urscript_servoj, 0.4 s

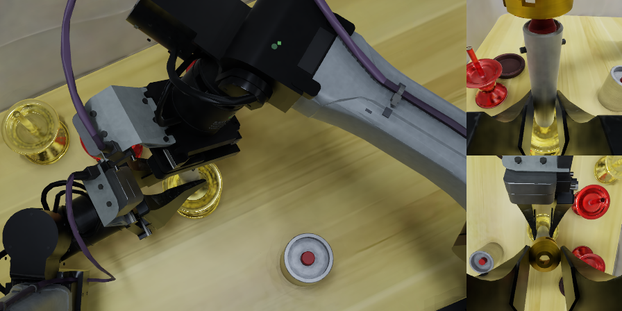R joints 37 116 125 -77 -33 -53, 305 10 239, -8 62 -78, 99 11 -1, 35. L joints -26 115 37 84 59 -7, 301 2 124, 9 -99 6, -100 -9 2, 24. Camera 117 23 958, 22 -9 -97, -38 -92 0
servoj([0.6515, 2.0298, 2.1823, -1.3429, -0.5686, -0.9165]) # right
rq_move(153) # right
servoj([-0.4464, 2.0146, 0.6543, 1.4744, 1.0313, -0.1185]) # left
rq_move(185) # left

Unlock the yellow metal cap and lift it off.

servoj([0.6515, 2.0352, 2.1926, -1.3530, -0.5790, -0.9223]) # right
rq_move(183) # right
rq_move(216) # left
